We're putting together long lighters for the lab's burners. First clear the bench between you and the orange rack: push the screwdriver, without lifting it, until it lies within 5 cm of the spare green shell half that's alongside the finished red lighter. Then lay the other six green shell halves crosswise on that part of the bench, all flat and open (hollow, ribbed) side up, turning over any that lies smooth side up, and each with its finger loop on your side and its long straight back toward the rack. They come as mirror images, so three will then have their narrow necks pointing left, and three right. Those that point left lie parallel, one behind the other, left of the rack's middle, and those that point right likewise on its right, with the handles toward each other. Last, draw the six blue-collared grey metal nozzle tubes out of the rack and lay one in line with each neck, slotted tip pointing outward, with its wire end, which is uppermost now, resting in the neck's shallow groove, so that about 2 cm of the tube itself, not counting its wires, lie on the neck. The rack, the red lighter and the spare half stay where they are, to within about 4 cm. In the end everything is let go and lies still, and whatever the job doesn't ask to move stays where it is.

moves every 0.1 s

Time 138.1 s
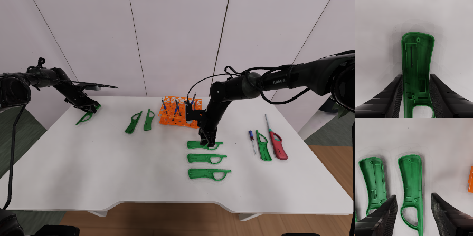C545 R524607327487599499503502600044 L387612375504597523598500482031

L499481502
L499489501
L500493501
L499493501
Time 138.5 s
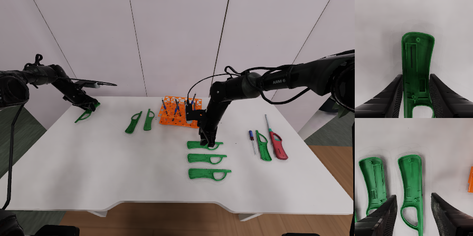C545 R524607327487599499503502600044 L387609375504597523598501483031

L499493501
L499493501
L500494501
L500497501
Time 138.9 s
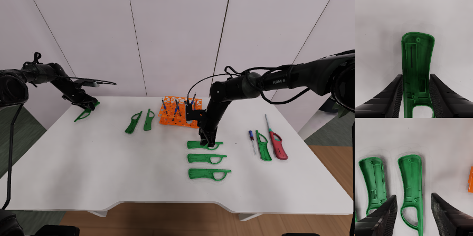C545 R524607327487599499503502600044 L386607375503597524599501483031

hold
hold
hold
L511500491500505500490
L522501483500509500490
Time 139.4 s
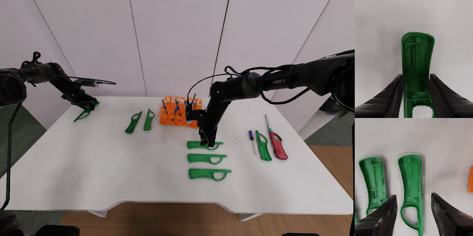C545 R524607327487599499503502600044 L387607373503597523598501481031

L540502469500517500490
L555503462501522499490
L564503457501526499490
L566502455502527500490
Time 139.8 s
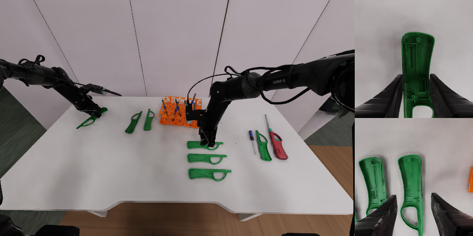C545 R524607327487599499503502600044 L404606360510597520591500458031

L565502454502527500490
L564503453501526500490
L564503452501526500490
L564503452501526500490
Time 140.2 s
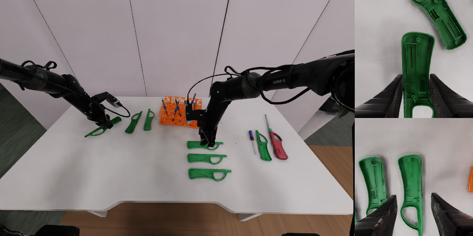C545 R524607327487599499503502600044 L422606346515597518577500436031

L563504451501526499490
L563504451501526499490
L563504450500526500490
L563504449500525500490
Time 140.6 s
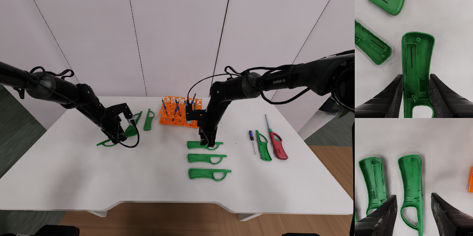C545 R524607327487599499503502600044 L443605329520597513553500415031

L562504448500525500490
L561504448500525500490
L560504448500525500490
L560505448499525500490
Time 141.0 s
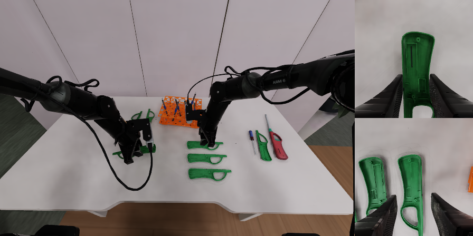C545 R524607327487599499503502600044 L467605311523597506522501402031

L555507452499523500490
L549509455499520500490
L532519468499513500490
L517530480499507501490
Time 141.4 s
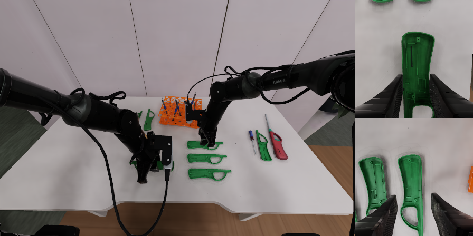C545 R524607327487599499503502600044 L482608299525597501500501400031

L505532490
L500529494
L499520495
L498513495
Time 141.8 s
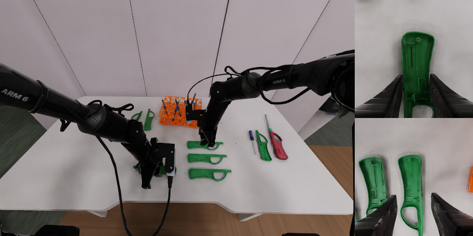C545 R524607327487599499503502600044 L484614298525597501499501400031

L497508495
L497507494
L497507494
L497507494
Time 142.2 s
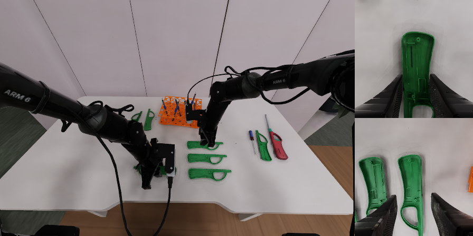C545 R524607327487599499503502600044 L484615298525597501499501400031

L497506495
L498504497
L499502498499500500514
L500500499500500500514
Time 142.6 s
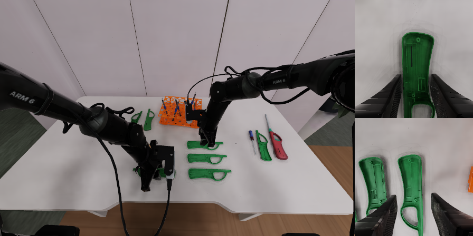C545 R524607327487599499503502600044 L483616297524597500499500400039

L500500500500500500509
hold
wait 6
L500488500
L500475500
